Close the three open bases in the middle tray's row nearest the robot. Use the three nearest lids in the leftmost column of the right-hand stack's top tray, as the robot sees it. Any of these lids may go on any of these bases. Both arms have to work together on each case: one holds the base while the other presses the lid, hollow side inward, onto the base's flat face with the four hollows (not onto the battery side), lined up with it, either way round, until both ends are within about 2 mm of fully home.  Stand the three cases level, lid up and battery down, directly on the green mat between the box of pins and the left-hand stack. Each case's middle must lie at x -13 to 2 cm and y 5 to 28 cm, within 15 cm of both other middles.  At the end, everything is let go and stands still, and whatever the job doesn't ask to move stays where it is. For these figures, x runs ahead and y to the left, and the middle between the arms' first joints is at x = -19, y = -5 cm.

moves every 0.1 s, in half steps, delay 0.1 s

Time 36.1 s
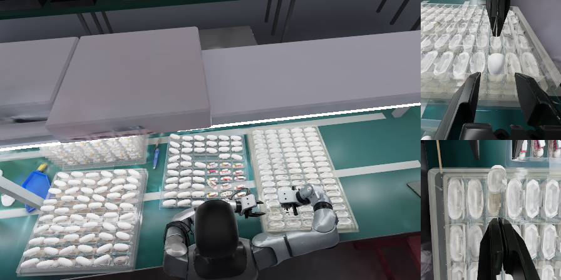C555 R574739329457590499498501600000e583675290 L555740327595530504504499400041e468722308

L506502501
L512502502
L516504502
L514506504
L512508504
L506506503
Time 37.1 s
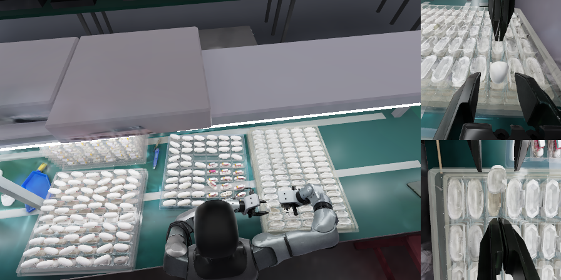C555 R574739329457590499498501600000e583675290 L559740328596529504505499400041e472721308

L510508498
L510508498
L506506499
L506508499
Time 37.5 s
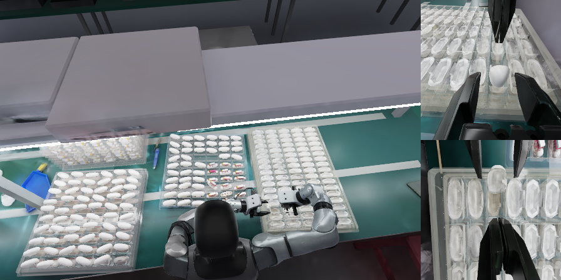C555 R574739329457590499498501600000e583675290 L560741329596529505505499400041e474721308

L509508497
L510508498
L510508498
L507506497
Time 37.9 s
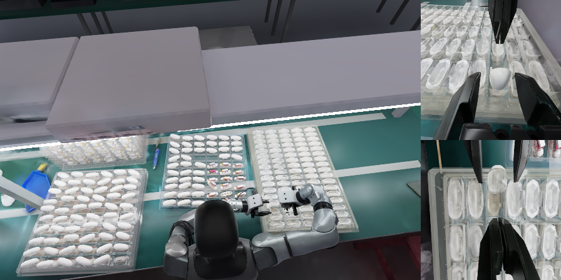C555 R574739329457590499498501600000e583675290 L562741329596529505505498400041e475721308

L503506496
L501506496
L501506496
L501504496
L501504496
L501504496
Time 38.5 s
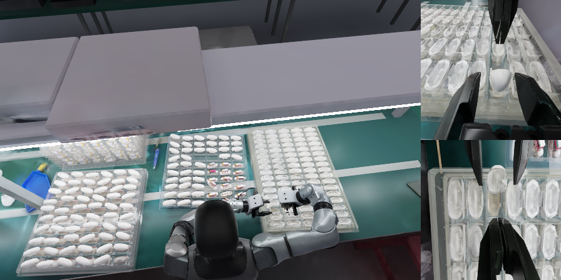C555 R574739329457590499498501600000e583675290 L562742329596529505505499400041e476721308

hold
hold
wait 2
L500500500498500500494
L500500500498500500494
